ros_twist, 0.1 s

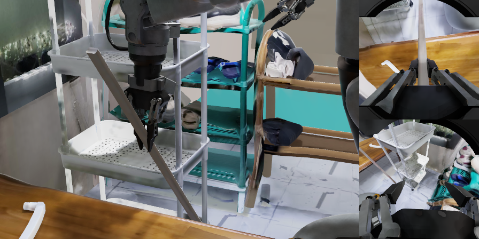R 292 -450 361, 74 30 -60, 38 -92 1, 98. L 432 232 256, 2 8 -100, -97 23 0, 20. Camera 72 1229 736, 26 -89 -37, -96 -28 0

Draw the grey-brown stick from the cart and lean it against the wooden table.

right_twist: {linear: {x: 0.000, y: 0.000, z: 0.000}, angular: {x: 0.00, y: 0.00, z: 0.00}}
right_gripper: {position: 0.098}
left_twist: {linear: {x: 0.121, y: -0.035, z: -0.052}, angular: {x: 0.32, y: -0.17, z: -0.23}}
left_gripper: {position: 0.000}
